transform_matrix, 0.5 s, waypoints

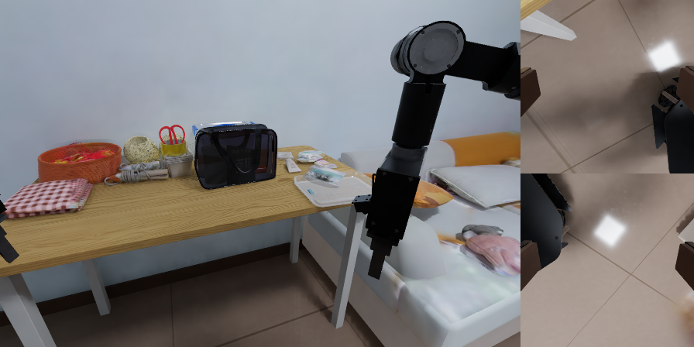R 436 -188 118, 0 0 -100, 83 -56 0, 74. L 446 464 99, 16 -6 -99, -16 -99 4, 74. Base. Camera 119 1 389, 92 1 -39, 2 -100 1
right matrix: 0.557 0.831 -0.002 0.436 0.831 -0.557 0.004 -0.188 0.002 -0.005 -1.000 0.118; gripper: 0.074
left matrix: 0.975 -0.157 0.155 0.446 -0.149 -0.987 -0.064 0.464 0.163 0.039 -0.986 0.099; gripper: 0.074
base: 0.000 0.000 0.000

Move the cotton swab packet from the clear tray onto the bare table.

right matrix: 0.558 0.830 -0.002 0.436 0.830 -0.558 0.005 -0.188 0.002 -0.005 -1.000 0.118
left matrix: 0.794 -0.602 -0.087 0.478 -0.600 -0.752 -0.271 0.407 0.097 0.267 -0.959 0.128
